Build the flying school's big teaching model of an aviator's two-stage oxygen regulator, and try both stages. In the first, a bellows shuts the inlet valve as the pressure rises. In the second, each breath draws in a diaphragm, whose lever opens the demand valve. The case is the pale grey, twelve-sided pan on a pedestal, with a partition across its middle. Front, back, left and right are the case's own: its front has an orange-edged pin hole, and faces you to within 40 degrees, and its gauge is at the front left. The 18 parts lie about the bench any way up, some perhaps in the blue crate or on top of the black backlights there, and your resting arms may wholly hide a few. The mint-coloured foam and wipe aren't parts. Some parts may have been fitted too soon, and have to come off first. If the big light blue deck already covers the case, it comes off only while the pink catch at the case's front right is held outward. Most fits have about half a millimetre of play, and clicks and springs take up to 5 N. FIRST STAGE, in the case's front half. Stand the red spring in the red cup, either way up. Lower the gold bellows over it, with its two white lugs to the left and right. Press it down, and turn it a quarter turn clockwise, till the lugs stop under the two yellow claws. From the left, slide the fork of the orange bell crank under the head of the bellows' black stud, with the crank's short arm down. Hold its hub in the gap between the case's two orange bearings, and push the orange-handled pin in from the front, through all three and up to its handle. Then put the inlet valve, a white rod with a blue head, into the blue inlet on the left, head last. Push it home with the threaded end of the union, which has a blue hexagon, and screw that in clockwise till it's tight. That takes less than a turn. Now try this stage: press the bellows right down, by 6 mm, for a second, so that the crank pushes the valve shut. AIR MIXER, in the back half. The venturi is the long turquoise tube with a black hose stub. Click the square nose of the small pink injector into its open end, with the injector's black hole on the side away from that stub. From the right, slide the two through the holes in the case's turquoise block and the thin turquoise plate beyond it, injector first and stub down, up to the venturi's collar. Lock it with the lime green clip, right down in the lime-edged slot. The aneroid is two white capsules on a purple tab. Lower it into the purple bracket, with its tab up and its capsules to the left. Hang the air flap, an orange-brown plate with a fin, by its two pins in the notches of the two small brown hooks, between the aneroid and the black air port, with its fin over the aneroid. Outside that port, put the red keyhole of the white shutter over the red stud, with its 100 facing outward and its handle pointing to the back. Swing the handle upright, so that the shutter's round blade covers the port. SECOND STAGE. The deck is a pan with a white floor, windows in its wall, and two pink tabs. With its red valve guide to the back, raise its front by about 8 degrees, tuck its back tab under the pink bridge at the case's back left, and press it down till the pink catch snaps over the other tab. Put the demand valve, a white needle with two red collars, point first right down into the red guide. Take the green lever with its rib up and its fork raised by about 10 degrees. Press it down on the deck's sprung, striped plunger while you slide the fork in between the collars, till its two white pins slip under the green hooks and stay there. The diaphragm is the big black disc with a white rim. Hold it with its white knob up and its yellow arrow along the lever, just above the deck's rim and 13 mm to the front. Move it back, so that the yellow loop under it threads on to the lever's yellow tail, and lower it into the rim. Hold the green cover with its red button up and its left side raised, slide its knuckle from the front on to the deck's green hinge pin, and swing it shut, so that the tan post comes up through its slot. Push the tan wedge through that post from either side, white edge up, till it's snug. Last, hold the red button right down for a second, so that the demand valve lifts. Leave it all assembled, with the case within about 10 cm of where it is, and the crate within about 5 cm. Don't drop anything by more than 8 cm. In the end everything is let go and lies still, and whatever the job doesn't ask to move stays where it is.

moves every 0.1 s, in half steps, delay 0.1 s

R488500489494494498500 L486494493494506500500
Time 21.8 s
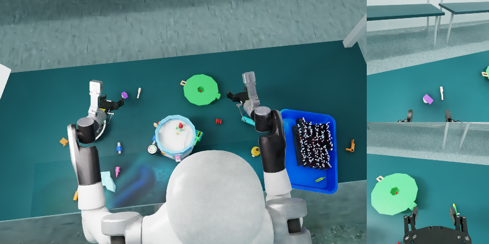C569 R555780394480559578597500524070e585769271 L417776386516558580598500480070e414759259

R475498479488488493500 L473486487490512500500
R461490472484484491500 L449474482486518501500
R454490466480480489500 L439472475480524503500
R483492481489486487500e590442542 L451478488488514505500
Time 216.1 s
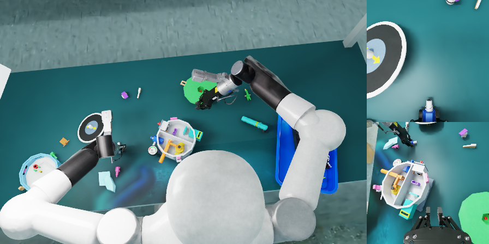C569 R509771371436575484501521598016e595701319 L418813337496597525599500517026e384709264

L502438510502510498490
L505436514502518498490
L511456519502526498490
L515476521500534498490
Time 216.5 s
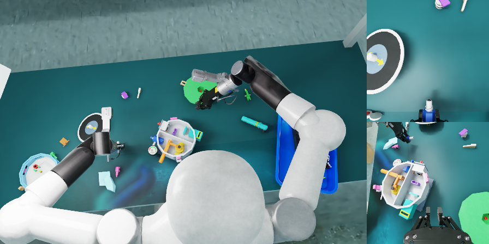C569 R509771371436575484501521598016e595701319 L420803336499597523600499507026e383706261

L513486519498536498490
L515486521500534496490
L515486519500534496490
L515486517500536498490
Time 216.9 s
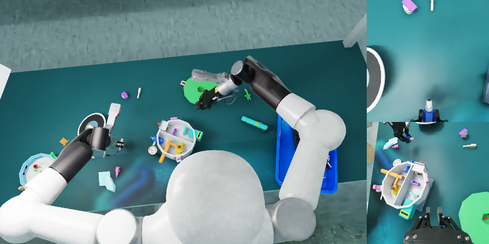C569 R509771371436575484501521598016e595701319 L423801338507598520598497479026e383706263

L515486519500536498490
L515486519500534496490
L515486517498534498490
L513488515498536498490
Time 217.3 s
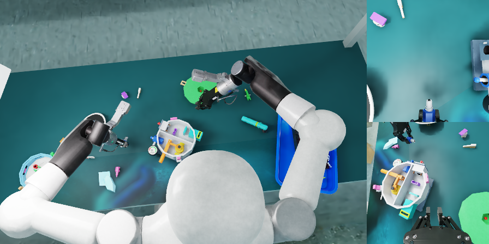C569 R509771371436575484501521598016e595701319 L427799340514598516588495454025e384705266

L515488517500536496490
L513488517500534498490
L515488517498536498490
L517488517498536498490
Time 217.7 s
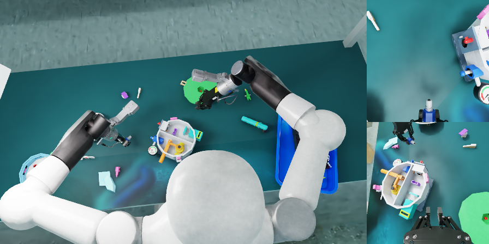C569 R509771371436575484501521598016e595701319 L430798342520598509572492431026e386703272

L515486517500536498490
L515486517500536498490
L513488517498536498490
L515488517498536498490
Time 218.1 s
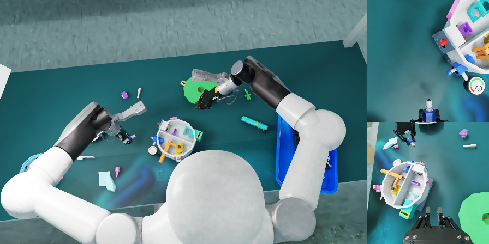C569 R509771371436575484501521598016e595701319 L433796344523597501551489415026e389700278

L513488517500536498490
L513488517500536498490
L513490515498536498490
L515488515498536498490
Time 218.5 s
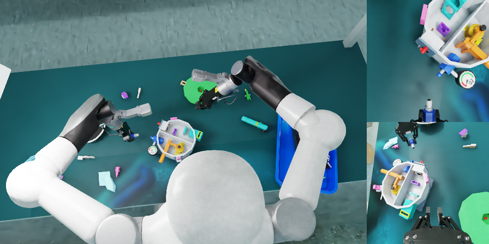C569 R509771371436575484501521598016e595701319 L437795346525597493525486404026e393698285

L515488515498536498490
L515488517500536498490
L513490517500536498490
L513490515498536498490
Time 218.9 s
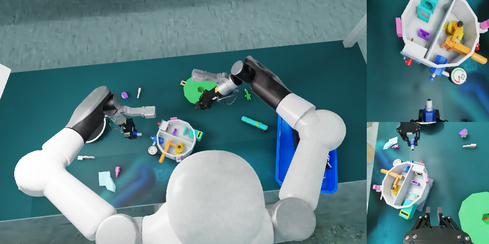C569 R509771371436575484501521598016e595701319 L440793348524596485498485401026e399696292

L515490513498536498490
L515492513498536498490e540484536
L518504511498534498490e542486538
L518510511500530500490
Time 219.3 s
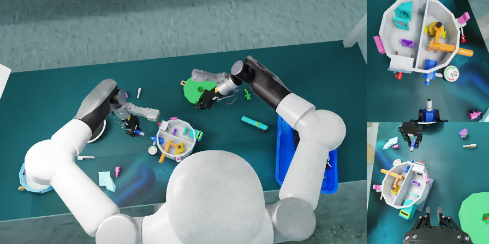C569 R509771371436575484501521598016e595701319 L443792349522595477474483405026e404695298

L512508505500518500490
L508510500
L506512500e514492511
L506514500e516490511
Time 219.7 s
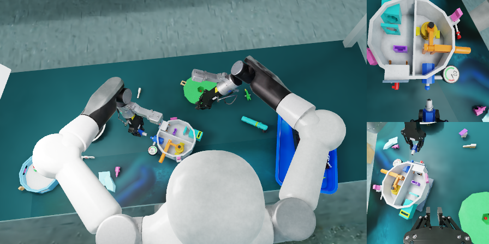C569 R509771371436575484501521598016e595701319 L446795350518595474461483409026e409695302

L504508502
L506508502
L508510500
L506510498
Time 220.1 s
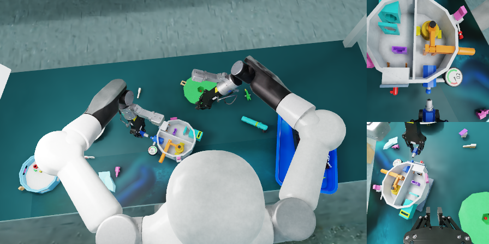C569 R509771371436575484501521598016e595701319 L447797350518595474461483409026e411695303

L504504500
hold
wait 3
L506498500
L512496499
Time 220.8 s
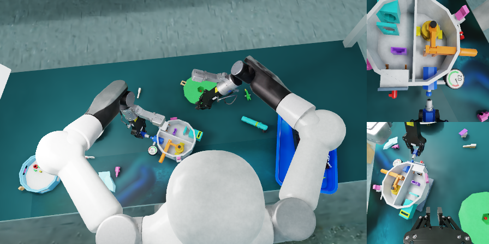C569 R509771371436575484501521598016e595701319 L448799350518595474461483409026e411695304

L512496499
L512496499
L514494497
L512494497
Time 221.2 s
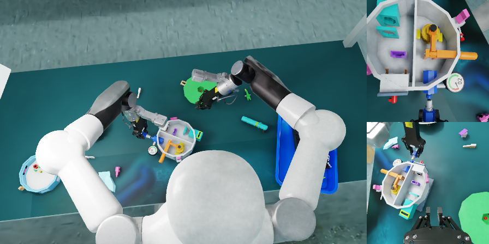C569 R509771371436575484501521598016e595701319 L449798349518595474461483409026e412695304

L512494499
L514496497
L514496497
L514496497
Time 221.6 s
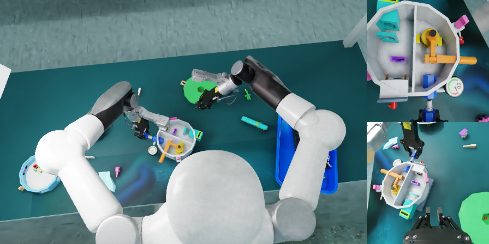C569 R509771371436575484501521598016e595701319 L452798348518595474461483409026e412694304

L516496497
L514496499
L512496499
L514498497
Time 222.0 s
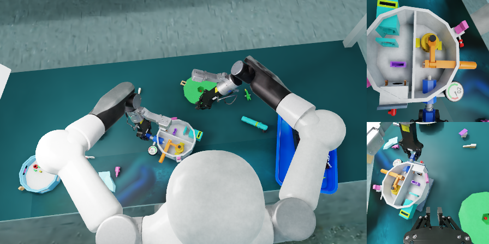C569 R509771371436575484501521598016e595701319 L454798347518595474461483409026e412694304

L514498497
L512496499
L510496498
L512498499
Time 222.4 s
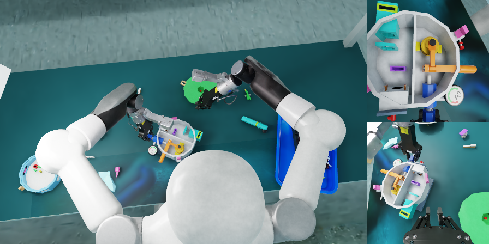C569 R509771371436575484501521598016e595701319 L456798346518595474461483409026e412694304

L512498497
L516498495
L500500500500500500490
hold
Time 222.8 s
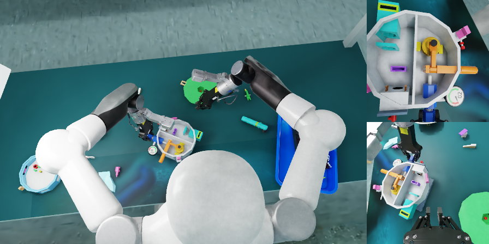C569 R509771371436575484501521598016e595701319 L456798346517595475462483409026e412693304

hold
hold
L506500496
L512500495
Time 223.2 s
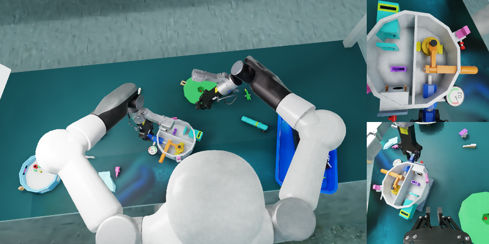C569 R509771371436575484501521598016e595701319 L456798346517595475462483409026e412693304

L516500493
L500500500500500500490
hold
hold
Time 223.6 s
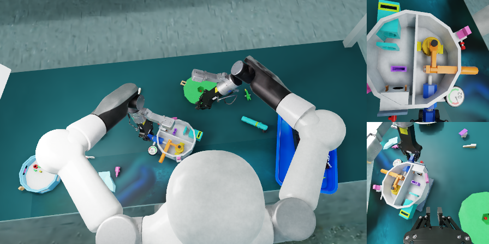C569 R509771371436575484501521598016e595701319 L456798346516596475463483409026e412693304

hold
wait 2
L502500498498500498490
L506500496
L510500494
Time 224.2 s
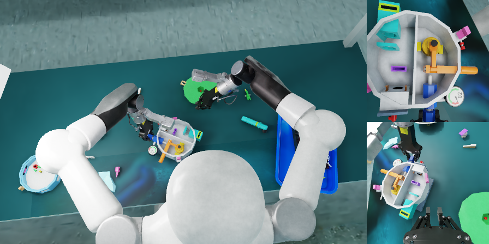C569 R509771371436575484501521598016e595701319 L456798346517595475463483409026e412693304

L514500493
L520496491
L500500500500500500490
hold
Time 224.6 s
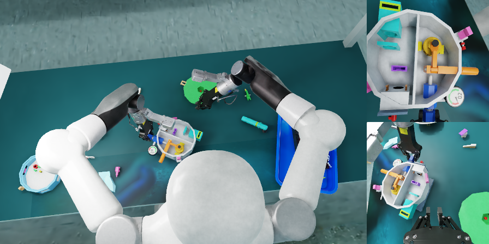C569 R509771371436575484501521598016e595701319 L456798346516596475464482408026e412693304

hold
hold
hold
L506498498514502493490
L508496498527504485490
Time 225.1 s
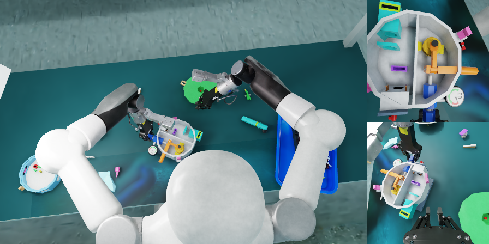C569 R509771371436575484501521598016e595701319 L456798346517596477463484408026e411693303

L508496498531502483490
L508496498531500483490
L508496498533500484490e439516439
L508496498533500484490e443522435
